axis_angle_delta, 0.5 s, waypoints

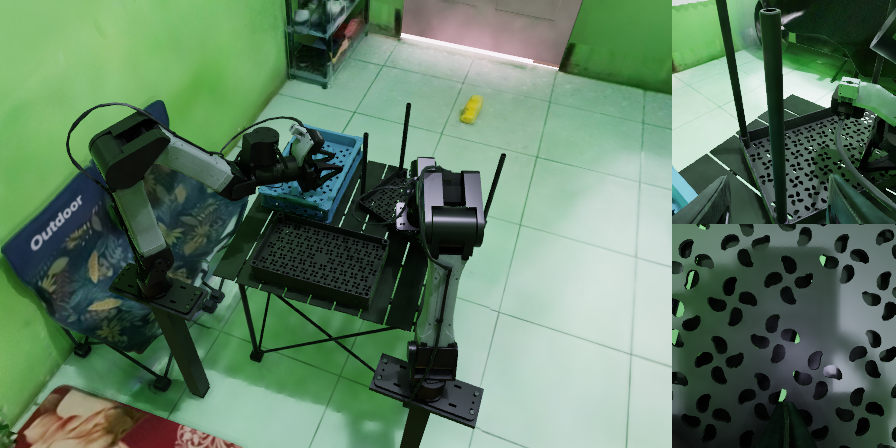R 389 -168 23, 40 15 -90, 35 -94 -1, 0. L 358 33 192, 70 -69 -19, -70 -71 -2, 45. Camera -497 -318 1034, 61 25 -75, 37 -93 0

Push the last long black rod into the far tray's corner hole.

right position: 0.4 0.1 2.6; rotation: 0.39 -0.92 0.00 1.3
left position: -5.1 3.9 6.7; rotation: -0.74 0.09 -0.67 1.8; gripper: 4.5
